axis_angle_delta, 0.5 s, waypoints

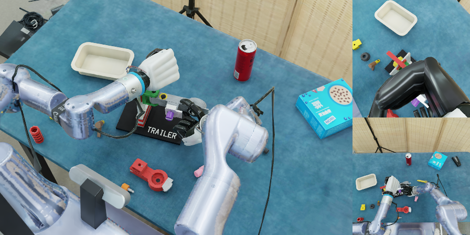R 471 71 130, 68 74 1, 1 0 -100, 31, tips -24 93 115, -43 116 139, -31 76 72, -48 78 65, -63 79 55. L 450 151 241, 27 43 -86, 85 -53 0, 19, tips 8 96 111, 30 112 138, 28 79 84, 44 75 72, 59 76 62. Camera -125 -304 1135, 46 31 -83, 55 -83 0

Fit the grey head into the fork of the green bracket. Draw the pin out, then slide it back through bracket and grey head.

right position: 0.3 0.0 0.0; rotation: -0.44 -0.85 0.30 0.3; gripper: 0.0; thumb: 0.0 0.0 0.0; index: 0.0 0.1 0.0
left position: 0.0 0.3 -0.8; rotation: 0.05 -1.00 0.02 1.0; gripper: 0.0; thumb: 0.0 -0.1 0.1; index: 0.0 0.0 0.0; little: 0.0 0.0 0.0
